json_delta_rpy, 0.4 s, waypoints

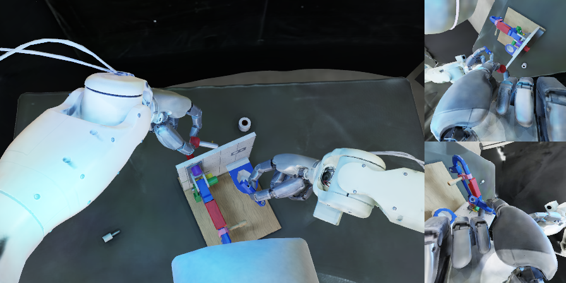R 332 -43 255, -37 79 -49, -69 12 71, 14, tips -38 -85 195, -36 -104 194, -20 -77 98, -1 -80 91, 17 -86 81. L 416 74 360, -39 -27 -88, 92 -12 -37, 18, tips -43 85 193, -43 111 194, -20 75 101, 1 78 94, 18 84 83. Camera 176 51 1037, 33 -2 -94, -6 -100 0

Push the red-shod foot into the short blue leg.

{"right": {"position": {"x": 10.9, "y": 16.8, "z": 3.7}, "rotation": {"roll": 0.5, "pitch": -2.4, "yaw": 1.0}, "grip": 0.00, "thumb": {"thumb_x": -0.1, "thumb_y": 0.2, "thumb_z": 0.2}, "middle": {"middle_x": 0.1, "middle_y": 0.2, "middle_z": 0.2}, "ring": {"ring_x": 0.1, "ring_y": 0.1, "ring_z": 0.1}}, "left": {"position": {"x": -14.2, "y": -28.7, "z": -9.1}, "rotation": {"roll": 13.7, "pitch": -4.2, "yaw": -26.0}, "grip": 0.00, "ring": {"ring_x": -0.1, "ring_y": 0.1, "ring_z": -0.1}}}
